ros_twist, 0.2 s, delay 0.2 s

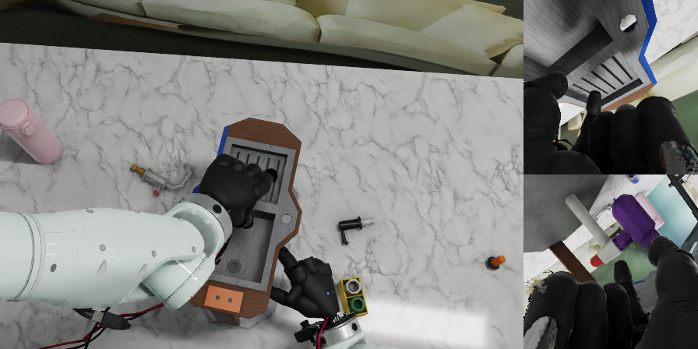R 345 -23 141, 13 99 0, -99 13 -4, 36, tips 10 -125 191, 9 -169 188, -10 -138 116, 10 -132 107, 20 -121 92. L 432 13 271, -4 -35 -94, 99 -12 0, 35, tips -7 132 193, -3 177 198, -10 135 108, 3 134 100, 19 124 93. Camera 168 -31 1122, 34 3 -94, 8 -100 0

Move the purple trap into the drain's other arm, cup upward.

right_twist: {linear: {x: 0.000, y: 0.000, z: 0.000}, angular: {x: 0.00, y: 0.00, z: 0.00}}
right_gripper: {position: 0.039}
right_thumb: {thumb_x: 0.000, thumb_y: 0.000, thumb_z: 0.000}
right_index: {index_x: 0.000, index_y: 0.000, index_z: 0.000}
right_middle: {middle_x: 0.000, middle_y: 0.000, middle_z: 0.000}
right_ring: {ring_x: 0.000, ring_y: 0.000, ring_z: 0.000}
right_little: {little_x: 0.000, little_y: 0.000, little_z: 0.000}
left_twist: {linear: {x: 0.002, y: -0.001, z: -0.047}, angular: {x: 0.00, y: 0.00, z: 0.00}}
left_gripper: {position: 0.038}
left_thumb: {thumb_x: 0.000, thumb_y: 0.000, thumb_z: 0.000}
left_index: {index_x: 0.000, index_y: 0.000, index_z: 0.000}
left_middle: {middle_x: 0.000, middle_y: 0.000, middle_z: 0.000}
left_ring: {ring_x: 0.000, ring_y: 0.000, ring_z: 0.000}
left_little: {little_x: 0.000, little_y: 0.000, little_z: 0.000}
